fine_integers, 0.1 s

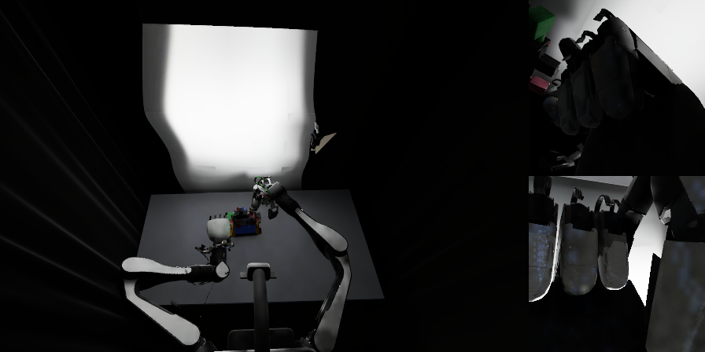R 524 11 217, -32 68 -66, -87 7 49, 0, tips 32 86 70, 32 61 75, 25 75 10, 40 75 -2, 55 74 -17. L 437 132 188, 51 -51 -69, 86 21 47, 90, tips 27 -134 72, 31 -16 78, 16 -73 11, 30 -72 -4, 44 -72 -18. Camera -43 -9 1192, 62 -3 -79, -2 -100 3
52448,1061,21683,-16402,21574,11999,0,3173,8591,7044,3243,6063,7515,2488,7491,991,4004,7465,-175,5514,7421,-1732,43698,13232,18754,15953,17105,-400,8974,2699,-13356,7240,3062,-1648,7777,1623,-7284,1094,3034,-7241,-368,4382,-7183,-1781

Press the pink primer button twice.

52610,1315,22005,-16339,21337,11970,0,3175,8594,7044,3243,6066,7514,2492,7492,998,4004,7465,-175,5513,7420,-1735,43706,13216,18742,15953,17108,-417,9453,2700,-13353,7241,3075,-1697,7774,1627,-7284,1097,3043,-7241,-359,4382,-7183,-1781
